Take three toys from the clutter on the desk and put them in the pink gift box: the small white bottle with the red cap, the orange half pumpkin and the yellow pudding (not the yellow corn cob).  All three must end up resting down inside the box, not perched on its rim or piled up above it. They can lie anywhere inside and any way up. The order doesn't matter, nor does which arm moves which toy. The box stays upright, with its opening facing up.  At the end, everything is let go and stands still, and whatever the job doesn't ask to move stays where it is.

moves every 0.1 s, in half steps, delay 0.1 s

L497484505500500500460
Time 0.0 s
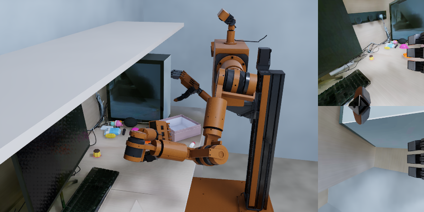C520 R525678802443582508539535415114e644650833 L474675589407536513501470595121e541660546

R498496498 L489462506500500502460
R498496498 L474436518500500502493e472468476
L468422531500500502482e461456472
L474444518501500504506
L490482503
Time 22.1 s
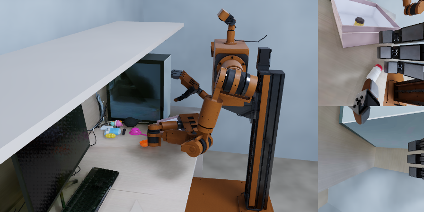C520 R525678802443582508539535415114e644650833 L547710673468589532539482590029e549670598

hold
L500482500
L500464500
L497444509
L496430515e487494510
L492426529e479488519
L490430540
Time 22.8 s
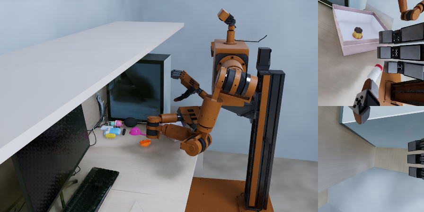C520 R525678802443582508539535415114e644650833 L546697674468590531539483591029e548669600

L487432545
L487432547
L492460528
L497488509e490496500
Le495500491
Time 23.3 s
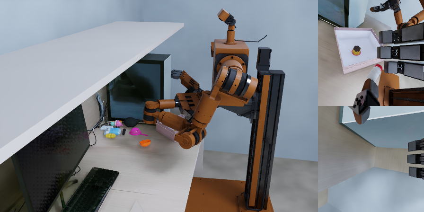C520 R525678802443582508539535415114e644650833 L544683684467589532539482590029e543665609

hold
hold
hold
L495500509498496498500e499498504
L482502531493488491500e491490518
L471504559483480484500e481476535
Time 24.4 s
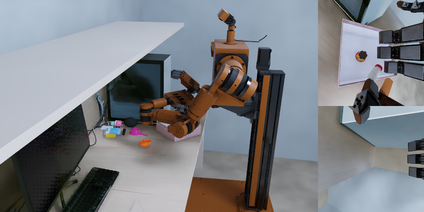C520 R525678802443582508539535415114e644650833 L535687706485599500511502599029e536655621

L502512552478486485500e486462541
L505508532486492490500e492474526
L502502512493496497500e496488511
hold
hold
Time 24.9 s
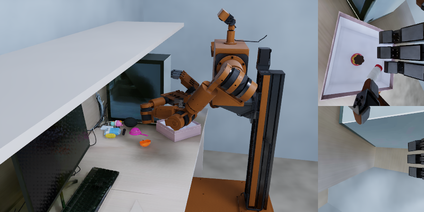C520 R525678802443582508539535415114e644650833 L535689715495599484502516599029e533648629

hold
hold
L498508502e494492503
L499528506502502500500e487482506
L499550506e479472511
L498560500e476468512
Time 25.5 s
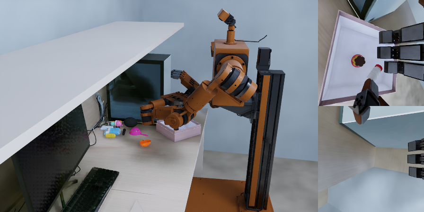C520 R525678802443582508539535415114e644650833 L535693716495599485503515599029e532646629

L499554496e477470512
L501536496e485478508
L502514498e494492503
hold
hold
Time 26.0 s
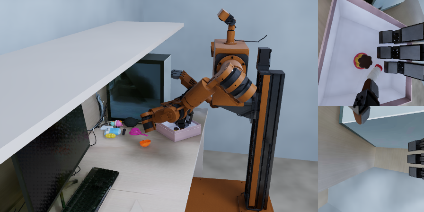C520 R525678802443582508539535415114e644650833 L535703715495599485503516599029e528641632

hold
hold
L500500500498500500526
L500500500498498500526
L500500500500500500507
Le498496502
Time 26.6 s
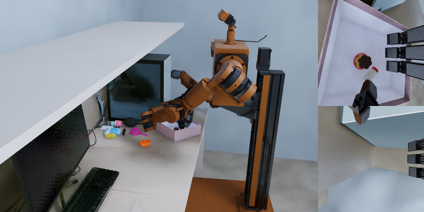C520 R525678802443582508539535415114e644650833 L535703715495599484503516599054e529641631

hold
hold
hold
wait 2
L500482500
L500464500
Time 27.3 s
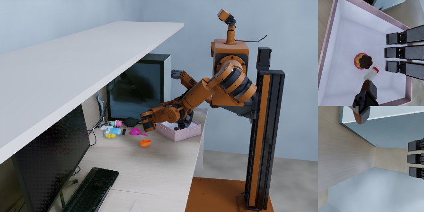C520 R525678802443582508539535415114e644650833 L535702715495598483503517599054e529641631

L498440500502500500508
L498422498500498500508
L484418488
L470422478e471496472
L461428472e461486470
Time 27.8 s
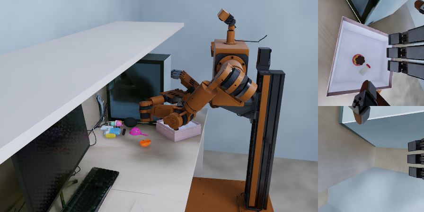C520 R525678802443582508539535415114e644650833 L533685714496599483502517599061e531647627

L457426472
L457428470
L457428470
L475458482
L491488495
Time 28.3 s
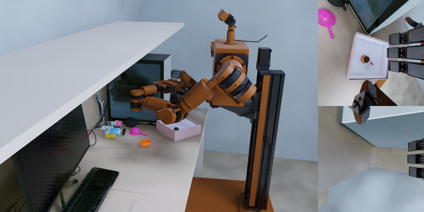C520 R525678802443582508539535415114e644650833 L523667706495599484502516599062e523643623

Le493496493
hold
hold
hold
hold
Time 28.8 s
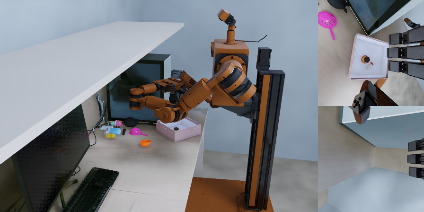C520 R525678802443582508539535415114e644650833 L522666706495599484502517599062e522643620

L488508500504494501500e502510490
L455528495510478502500e508536462
L414556479517458505500e521566428
L381580451518442511500e539588395
L368596417515434518500e556592374
L374598390508436523500e569582368
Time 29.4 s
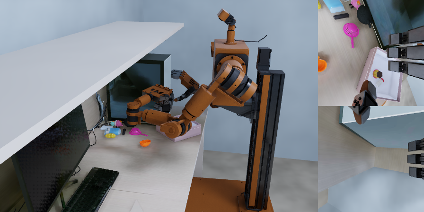C520 R525678802443582508539535415114e644650833 L502678699491599494469503595062e527655606

L396586376500444524500e570564378
L424564388497456521500e563542399
L458540425496474513500e541522437
L487516470499492504500e516508475
L499504494
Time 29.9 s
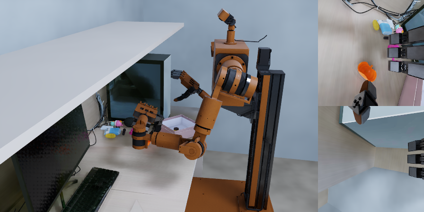C520 R525678802443582508539535415114e644650833 L481695676477597489436494576062e541668581

hold
hold
hold
L493516497e498500502
L478552491e494496511
L472578488e488494516
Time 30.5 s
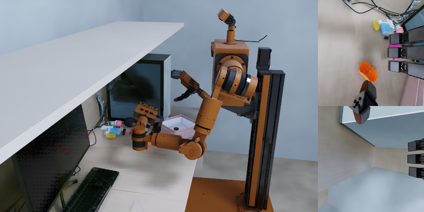C520 R525678802443582508539535415114e644650833 L480698675476597489436493577062e540668581

L480564491e490494514
L493526497e497498507
L498504500
hold
hold
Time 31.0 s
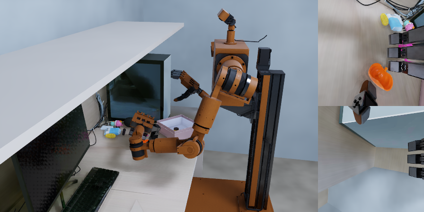C520 R525678802443582508539535415114e644650833 L477708673477597489436493576062e538667584

hold
hold
L500504500500500500480
L500508500500500500480
L500506500500498500488
L502502500500500500482
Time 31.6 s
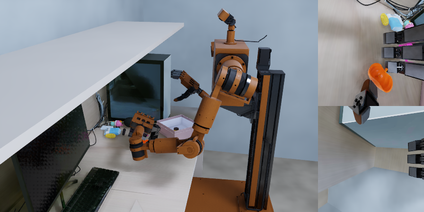C520 R525678802443582508539535415114e644650833 L477709674477597489436493576033e538667584

hold
hold
hold
hold
hold
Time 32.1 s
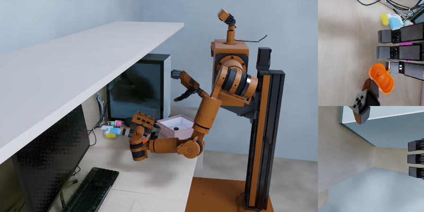C520 R525678802443582508539535415114e644650833 L477709673477597489436493576025e539667584

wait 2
L500482500
L500464500
L509438509
L519418517
L531416528
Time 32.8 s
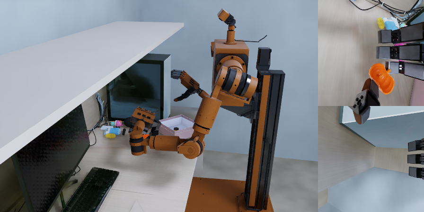C520 R525678802443582508539535415114e644650833 L478699675477597489436493576025e539667583

L537420533
L542422536
L540422536
L540424536
L540424538
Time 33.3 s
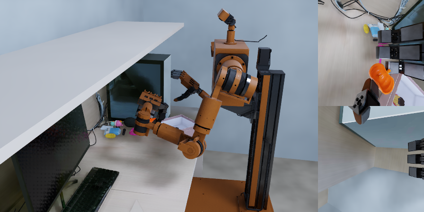C520 R525678802443582508539535415114e644650833 L489678683477597489436494576025e540668583

L524454523
L505486505
hold
hold
hold
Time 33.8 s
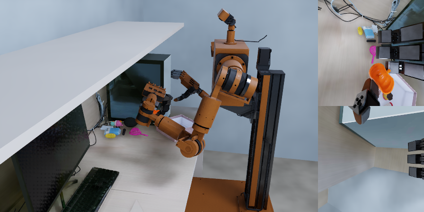C520 R525678802443582508539535415114e644650833 L493669687476597490436493577025e541668585

L510512513500498500500e513506504
L539542543501494496500e547520517
L575574580504488489500e590534535
L613590604506482485500e631538549
L637582617506478487500e658530557
L645558615506476489500e667512559
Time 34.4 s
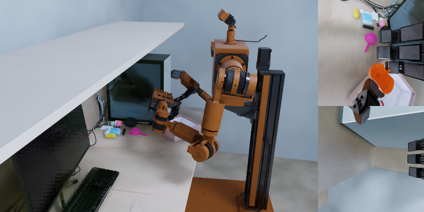C520 R525678802443582508539535415114e644650833 L510685705484598490428495569025e560673592

L637530602506474489500e662494556
L612504582505474491500e641478549
L580488559503478493500e609474540
L544486534501486496500e567480526
L516494512502494498500e526490510
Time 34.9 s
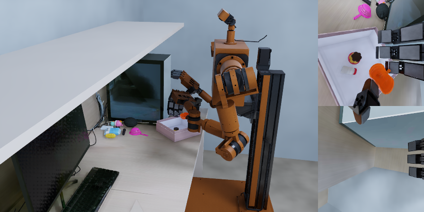C520 R525678802443582508539535415114e644650833 L538689726493599492415498553025e594671604

hold
hold
hold
hold
L500510500e502500502
L500532500e507498503
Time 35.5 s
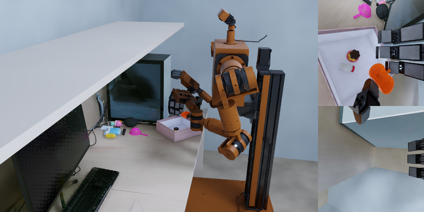C520 R525678802443582508539535415114e644650833 L539688727493599493414497551025e597670605

L502556502500502500500e511496506
L504568501e513494508
L504560499e513494508
L504540497501498496500e511496504
L502516500e504498501
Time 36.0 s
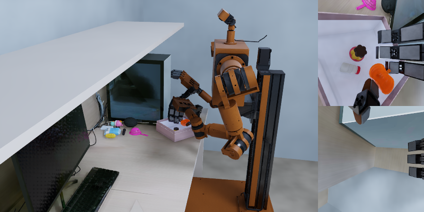C520 R525678802443582508539535415114e644650833 L539702727492599492414497552025e599669606

hold
hold
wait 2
L500500500500500500527
L500500500500500500527
L502500500500500500507
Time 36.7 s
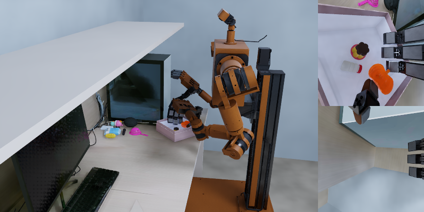C520 R525678802443582508539535415114e644650833 L539704727493599492414498551048e600669606

hold
hold
hold
hold
hold
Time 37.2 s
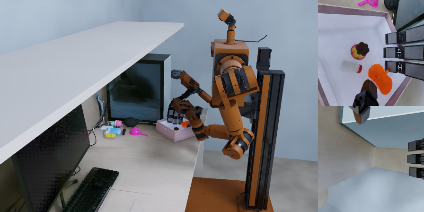C520 R525678802443582508539535415114e644650833 L539704727493599492414498551051e600669606

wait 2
L500482500
L500464500
L498442500498500502509
L498428500498500502509e466514477
L498426486501500504519e469516470
L497430470499500504517
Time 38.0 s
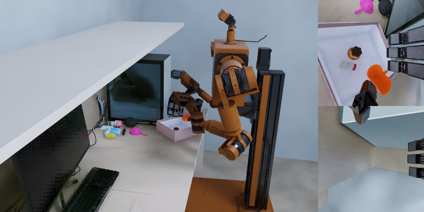C520 R525678802443582508539535415114e644650833 L540690727494600493414499551066e597670604

L499462480498500502505
L499492494
hold
hold
hold
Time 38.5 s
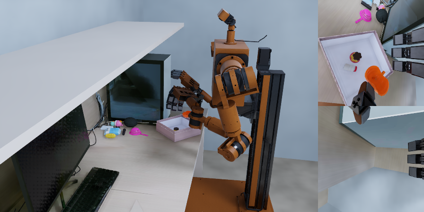C520 R525678802443582508539535415114e644650833 L539683723493599492414497551077e596671602

L494512503505490495475
L487520506511482490475
L489522506512482488506
L493522507510486488500e509500491
L497526507510486488500e525490506
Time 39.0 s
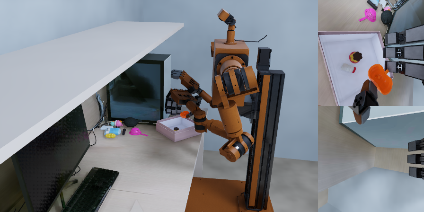C520 R525678802443582508539535415114e644650833 L537687725498600498409498541051e599670601

L495526507511486490500
L497524509512486488500
L497516505507492491500
L499516504505494493500e512492512
L496520503506494497500
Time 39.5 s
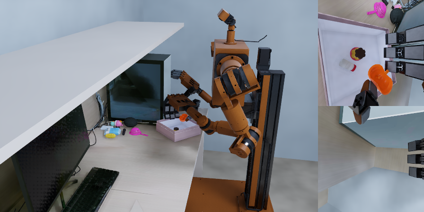C520 R525678802443582508539535415114e644650833 L535693726504600505405502532051e608666606

L499518504507494493500
L498518502503494495500
L496516503503494495500
L498516502503494495500e498500502
L496514503504496497500e493504495
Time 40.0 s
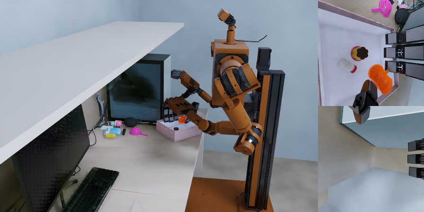C520 R525678802443582508539535415114e644650833 L534697726507599509404504527051e611663610

L498512502504498497500
L498506500
L500506502
L500508502502498498500
L500508500e490508489
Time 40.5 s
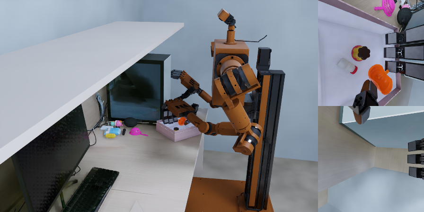C520 R525678802443582508539535415114e644650833 L534700727508599511403505525051e611663610

L500508500e487512484
L500508500
L500508500
L498506500
L498504500
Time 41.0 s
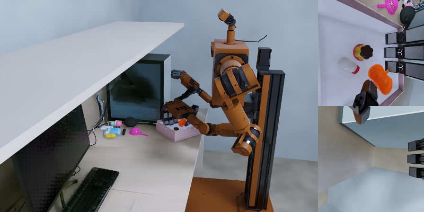C520 R525678802443582508539535415114e644650833 L534702727509599512403506524051e609664609

L500504500500498500500
L500506502e492506489
L500504502e486510486
L500504500
L500504500
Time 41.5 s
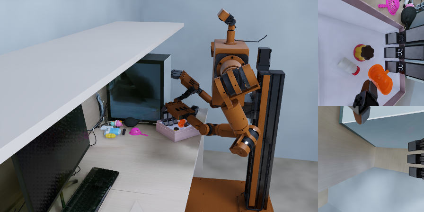C520 R525678802443582508539535415114e644650833 L534703727509599512403506523051e608665608

L500506500502498500500
L500506500
L498504500e491506491
L500504500e486510488
L500504500
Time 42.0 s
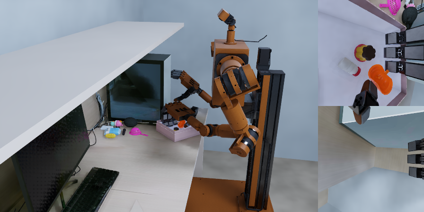C520 R525678802443582508539535415114e644650833 L533705727508599513403505523051e608665608

hold
hold
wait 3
L500504500
L500506500
L500504502
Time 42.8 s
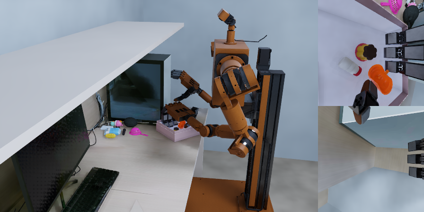C520 R525678802443582508539535415114e644650833 L534706727509599513403506523051e607666607

L500504500
L500504500e491506493
L500504500e491506491
L500504500
L500504500
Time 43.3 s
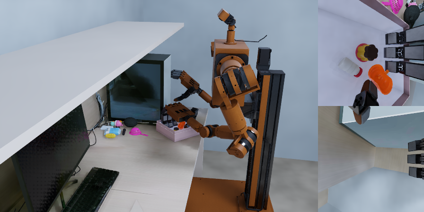C520 R525678802443582508539535415114e644650833 L533707727509599513403506523051e605667606

L500504500
L500506500
L500506500
hold
hold
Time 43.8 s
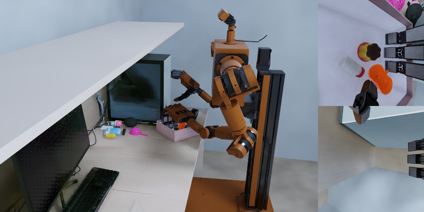C520 R525678802443582508539535415114e644650833 L534708727509599513403506523051e605667606

L500502500
L500506500
hold
hold
hold
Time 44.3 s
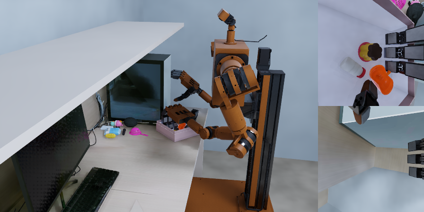C520 R525678802443582508539535415114e644650833 L534709727509599513403506523051e605667606

hold
hold
hold
L500484500
L500466500
L500440500500500498508
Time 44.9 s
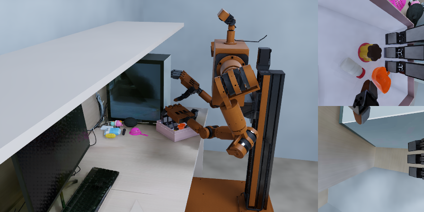C520 R525678802443582508539535415114e644650833 L533707727509599512403506523051e605667606

L500418500500500500508
L503414493500500500505
L506414489
L509434478498500500509
L512454472498500500509
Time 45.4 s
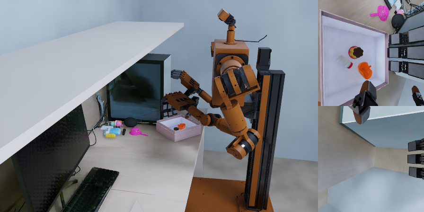C520 R525678802443582508539535415114e644650833 L534687725510599513403507523066e607667602

L507478481
L501496494
hold
hold
hold
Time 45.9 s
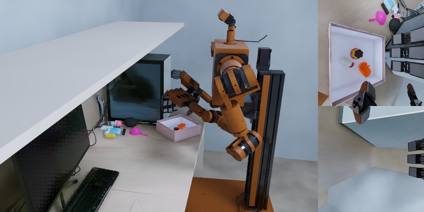C520 R525678802443582508539535415114e644650833 L535682722509599513403506523071e607668598

hold
hold
hold
hold
hold
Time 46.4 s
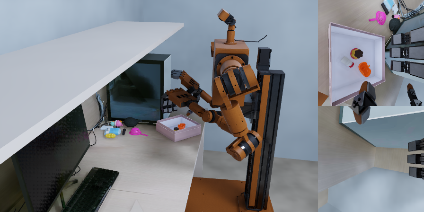C520 R525678802443582508539535415114e644650833 L535682722509599513403506523071e607668598

hold
hold
hold
hold
hold
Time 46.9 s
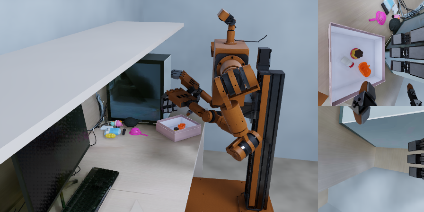C520 R525678802443582508539535415114e644650833 L535682722509599513403506523071e607668598

done
